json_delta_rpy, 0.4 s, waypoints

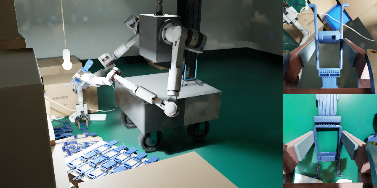R 535 -321 11, 0 9 -100, 100 1 0, 55. L 597 25 506, 32 -93 -19, 75 13 65, 55. Base. Head -5 58. Camera 849 1593 975, -37 -87 -34, -92 39 0

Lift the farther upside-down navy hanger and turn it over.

{"right": {"position": {"x": -5.5, "y": 2.8, "z": 36.2}, "rotation": {"roll": 0.4, "pitch": 0.4, "yaw": 0.4}, "grip": 0.56}, "left": {"position": {"x": 0.0, "y": 0.0, "z": 0.1}, "grip": 0.56}, "head": {"pan": 0.1, "tilt": 0.0}}
